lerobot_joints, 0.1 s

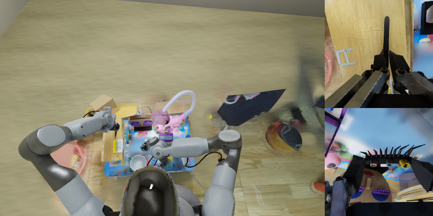R joints 12 62 -69 111 -65 24 -61, 428 61 85, 42 27 -87, -55 84 0, 68. L joints -64 -60 131 -95 -155 26 -19, 523 266 117, 19 0 -98, -8 -100 -2, 9. Camera 42 -32 1288, 47 -2 -88, -7 -100 -1
{"right_j1.pos": 11.5, "right_j2.pos": 62.1, "right_j3.pos": -69.4, "right_j4.pos": 111.3, "right_j5.pos": -64.7, "right_j6.pos": 24.3, "right_j7.pos": -61.3, "right_grip.pos": 74, "left_j1.pos": -64.4, "left_j2.pos": -60.3, "left_j3.pos": 130.9, "left_j4.pos": -94.9, "left_j5.pos": -155.0, "left_j6.pos": 25.6, "left_j7.pos": -19.2, "left_grip.pos": 10}

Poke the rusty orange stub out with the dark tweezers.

{"right_j1.pos": 11.5, "right_j2.pos": 62.1, "right_j3.pos": -69.4, "right_j4.pos": 111.3, "right_j5.pos": -64.7, "right_j6.pos": 24.3, "right_j7.pos": -61.3, "right_grip.pos": 54, "left_j1.pos": -68.0, "left_j2.pos": -59.9, "left_j3.pos": 131.0, "left_j4.pos": -96.0, "left_j5.pos": -155.9, "left_j6.pos": 28.1, "left_j7.pos": -19.7, "left_grip.pos": 0}
